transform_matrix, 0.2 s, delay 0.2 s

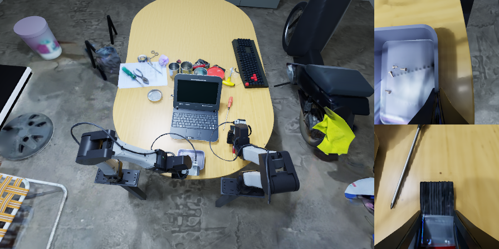R 289 -278 20, 72 -2 -70, -1 -100 2, 39. L 62 -32 32, 20 -48 -86, -97 -1 -22, 4. Camera -198 -31 987, 47 2 -88, 8 -100 2
right matrix: 0.697 -0.005 0.717 0.289 0.011 -1.000 -0.018 -0.278 0.717 0.020 -0.697 0.020; gripper: 0.039
left matrix: -0.099 -0.974 0.202 0.062 -0.880 -0.009 -0.476 -0.032 0.465 -0.224 -0.856 0.032; gripper: 0.004

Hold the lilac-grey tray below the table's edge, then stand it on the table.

right matrix: 0.689 0.004 0.724 0.288 -0.002 -1.000 0.007 -0.276 0.724 -0.006 -0.689 0.016; gripper: 0.000
left matrix: -0.105 -0.978 0.181 0.061 -0.876 0.005 -0.482 -0.031 0.471 -0.209 -0.857 0.030; gripper: 0.000
